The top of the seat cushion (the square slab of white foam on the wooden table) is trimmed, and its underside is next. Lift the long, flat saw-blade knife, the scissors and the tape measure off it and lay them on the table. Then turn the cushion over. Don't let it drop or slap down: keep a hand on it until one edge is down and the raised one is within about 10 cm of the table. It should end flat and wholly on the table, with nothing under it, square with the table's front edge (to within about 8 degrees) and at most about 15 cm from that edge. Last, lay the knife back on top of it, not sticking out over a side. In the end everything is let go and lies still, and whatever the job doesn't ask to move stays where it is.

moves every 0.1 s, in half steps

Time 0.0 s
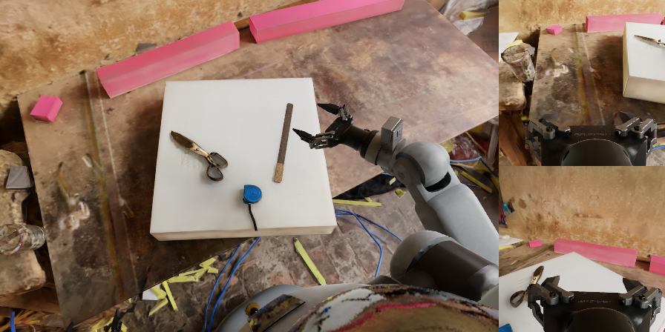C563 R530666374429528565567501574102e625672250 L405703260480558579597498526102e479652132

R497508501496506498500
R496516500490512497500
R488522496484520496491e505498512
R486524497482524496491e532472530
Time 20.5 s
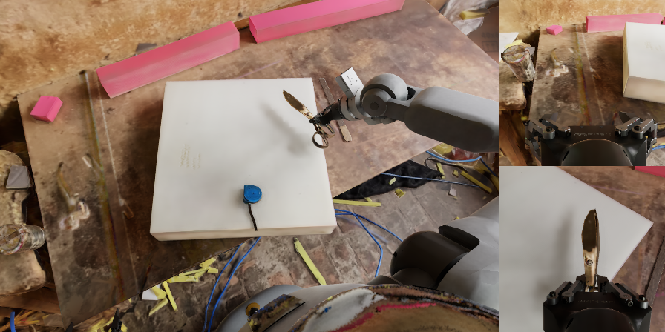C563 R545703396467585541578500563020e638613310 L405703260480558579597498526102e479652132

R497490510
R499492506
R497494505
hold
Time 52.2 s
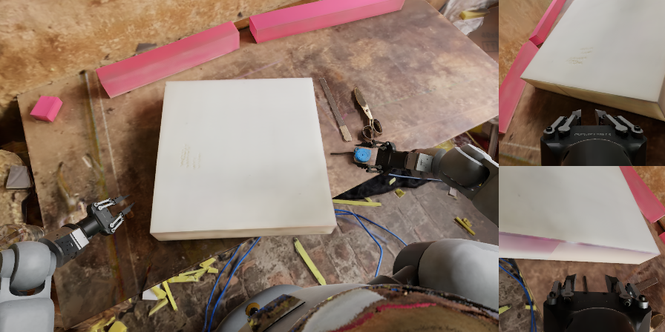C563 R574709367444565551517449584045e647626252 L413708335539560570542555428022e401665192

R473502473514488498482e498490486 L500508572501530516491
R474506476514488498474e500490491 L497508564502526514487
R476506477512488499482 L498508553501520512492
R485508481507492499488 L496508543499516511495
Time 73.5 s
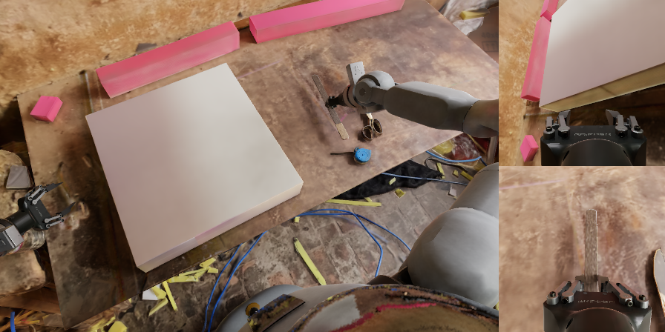C563 R567726428486585551596500526022e625618326 L374696334522564574533566433061e388642191

R430462478502490501490
R429462480501490503490
R428462478501490503490
R429460480501492503490
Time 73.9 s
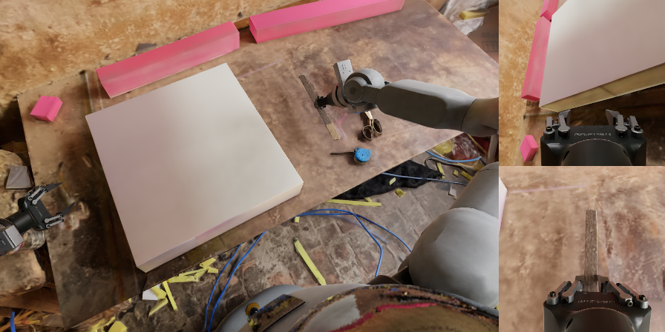C563 R555720424484585550595500532022e625617327 L374696334522564574533566433061e388642191

R428462479501492503490
R429460480503490504490e489482513
R430462478501490503490e487480513
R434462480502490501490
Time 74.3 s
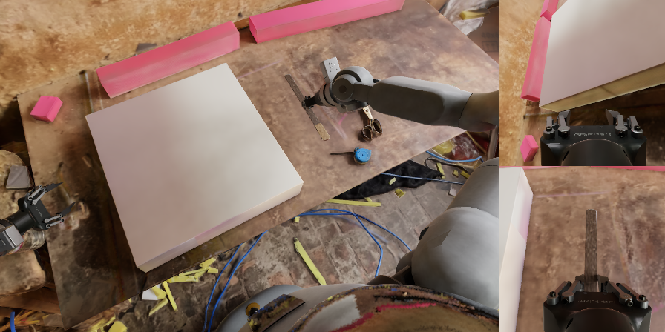C563 R543714419480585549593500537022e623615329 L374696334522564574533566433061e388642191

R432462479502490501490
R431462477501492503490
R428462478501490503490
R428464478502490501490
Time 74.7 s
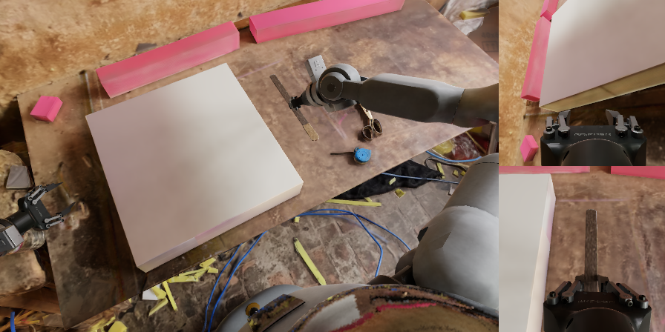C563 R531708414478585547591500542022e619614332 L374696334522564574533566433061e388642191

R428470478502490501490
R427472477501490503490e470478523
R429480476501490503490e467474526
R430482478502490501490
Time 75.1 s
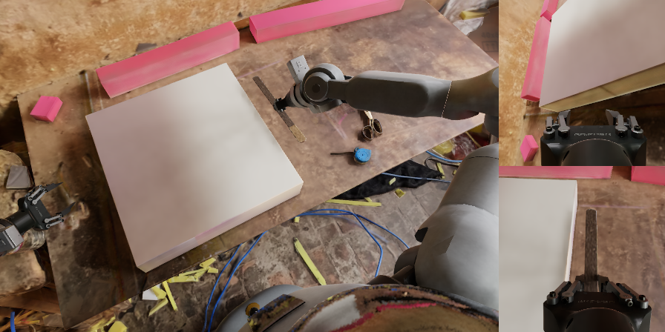C563 R516704409474585546587500549022e613611337 L374696334522564574533566433061e388642191

R429490476502492501490
R428492475502492501490
R427494472501490503490
R426494474501490503490
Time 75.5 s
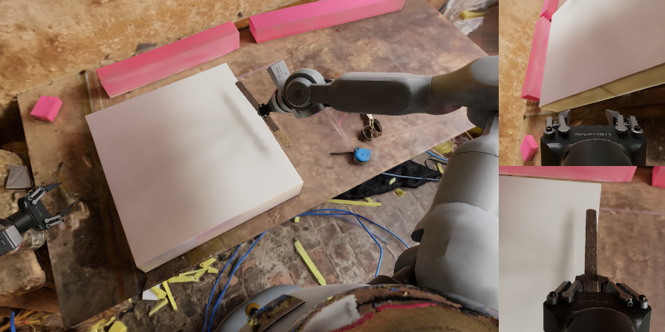C563 R504704404472585545585500553022e606610341 L374696334522564574533566433061e388642191

R428496475500492500490e449480526
R428496475500492500490e446476527
R432496479502492501490
R432502479502492501490
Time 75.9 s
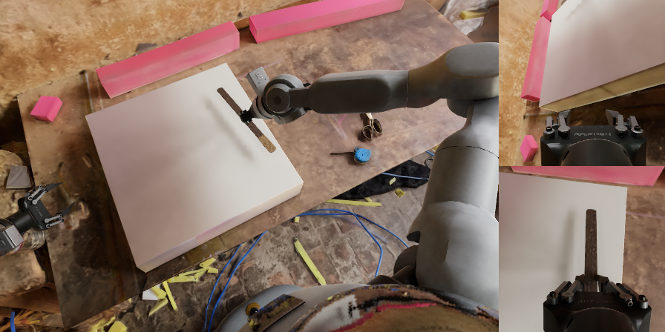C563 R491705399469585543582500558022e597608346 L374696334522564574533566433061e388642191

R457502487
R465510489
R466516492501498503490
R461518485e462494512
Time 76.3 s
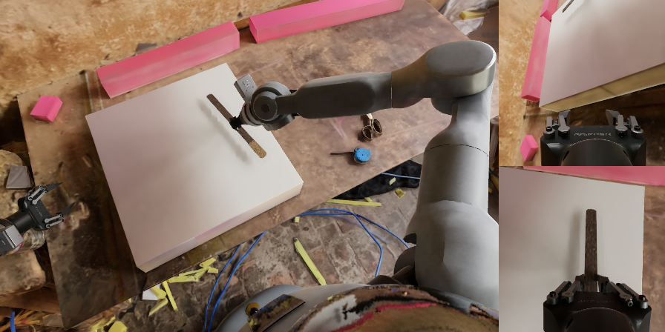C563 R484708396468585542580501560022e590609349 L374696334522564574533566433061e388642191

R476508495e474488507
R483506498
R486510502
R486514497
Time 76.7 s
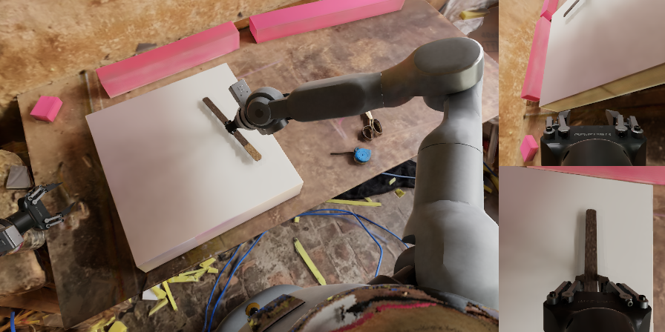C563 R481711395468585542580501560022e586608350 L374696334522564574533566433061e388642191

R487512498
R487510498
R488508501
R488508501
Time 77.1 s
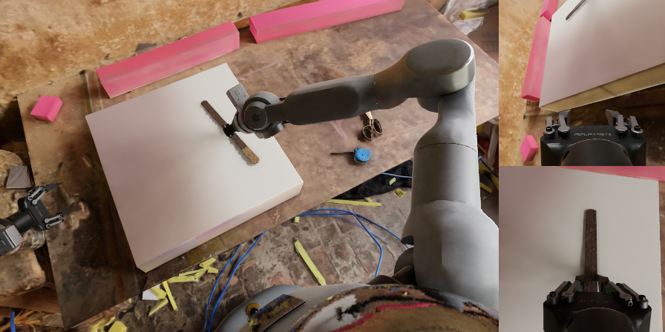C563 R479714394468585542580501560022e584610351 L374696334522564574533566433061e388642191

R488506501
R493502501
R496500500
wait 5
R497498501500500500522
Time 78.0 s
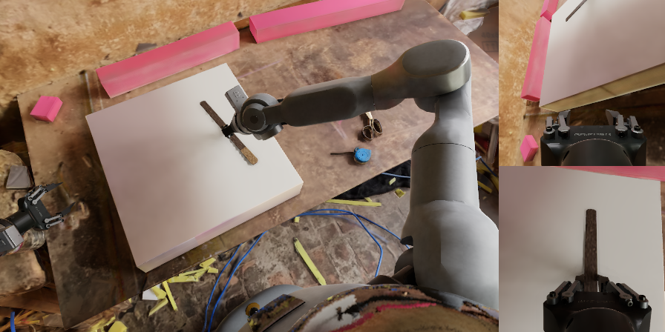C563 R478714394468585542580501560023e583610351 L374696334522564574533566433061e388642191

R497498501500500500522
R500498500500500500519
R500500500500500500506
hold
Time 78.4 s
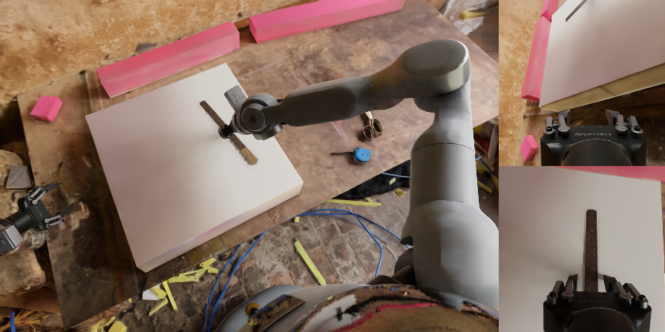C563 R478714394468585542580501560043e583610351 L374696334522564574533566433061e388642191

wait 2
R504476500
R507452499
R530424502502500501510
R555414498502500501511
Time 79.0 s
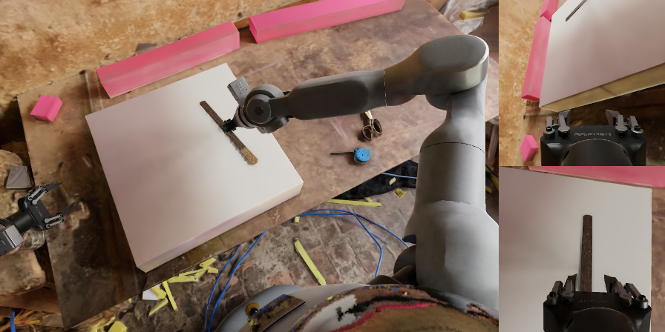C563 R482705394468585542580500560048e589606349 L374696334522564574533566433061e388642191

R577418498501500503517
R581426496499500502511
R586430498500500500517e590470449
R585430496502500501512e587472443
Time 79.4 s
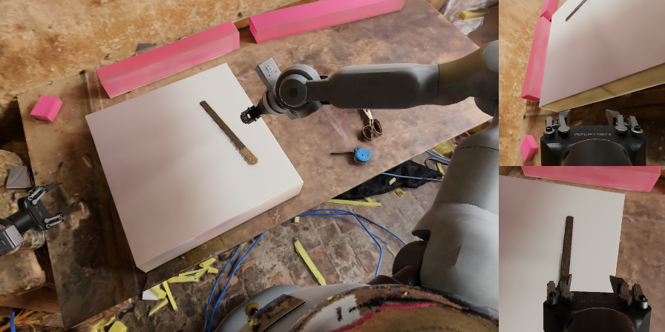C563 R499690393468585542580500560067e606601341 L374696334522564574533566433061e388642191

R553456497502500501508
R516484499
hold
hold
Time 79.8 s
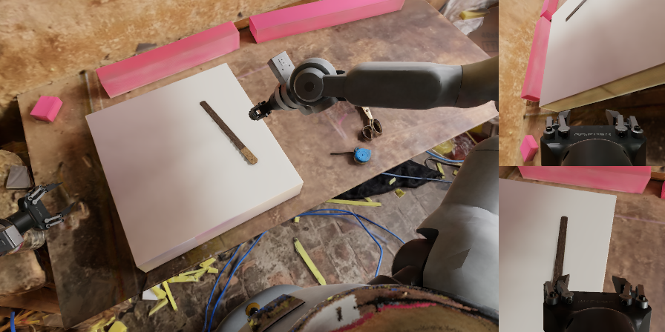C563 R504687393468585542580501560071e612599336 L374696334522564574533566433061e388642191

hold
hold
hold
hold
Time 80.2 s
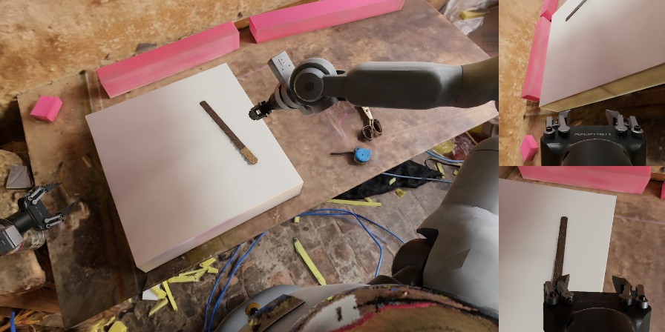C563 R504687393468585542580500560071e612599336 L374696334522564574533566433061e388642191

hold
hold
hold
hold
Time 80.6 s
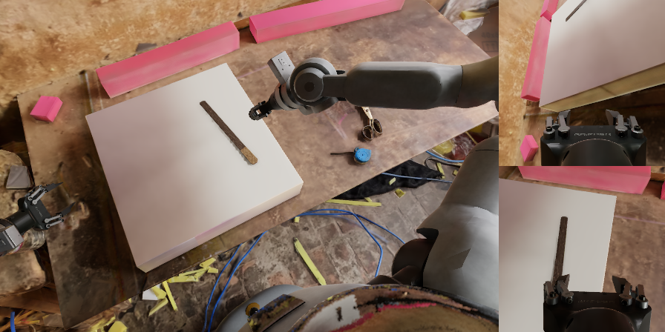C563 R504687393468585542580500560071e612599336 L374696334522564574533566433061e388642191

hold
hold
hold
hold
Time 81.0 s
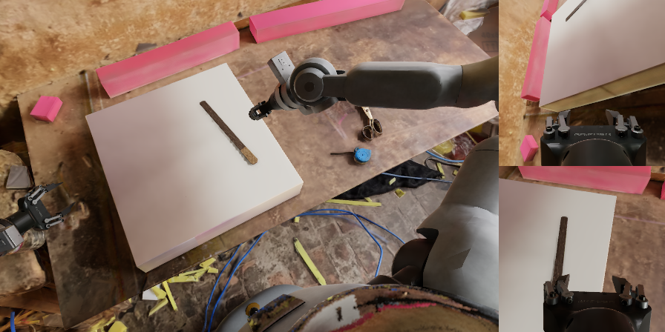C563 R504687393468585542580500560071e612599336 L374696334522564574533566433061e388642191

done
